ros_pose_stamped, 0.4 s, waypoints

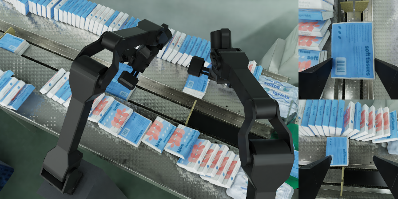R 514 -25 185, 47 4 -88, 6 -100 -1, 86. L 415 262 147, -8 40 -91, 100 2 -8, 78. Camera -1 -13 864, 43 21 -88, 43 -90 0
right_pose: {position: {x: 0.5138, y: -0.0246, z: 0.1851}, orientation: {x: -0.970, y: -0.026, z: -0.241, w: 0.013}}
right_gripper: {position: 0.0856}
left_pose: {position: {x: 0.4154, y: 0.2623, z: 0.1468}, orientation: {x: -0.690, y: -0.694, z: -0.115, w: 0.174}}
left_gripper: {position: 0.0777}

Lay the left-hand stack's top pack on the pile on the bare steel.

right_pose: {position: {x: 0.4751, y: -0.1147, z: 0.2769}, orientation: {x: -0.970, y: -0.030, z: -0.240, w: 0.008}}
right_gripper: {position: 0.0860}
left_pose: {position: {x: 0.4152, y: 0.2625, z: 0.1469}, orientation: {x: -0.689, y: -0.694, z: -0.115, w: 0.174}}
left_gripper: {position: 0.0753}
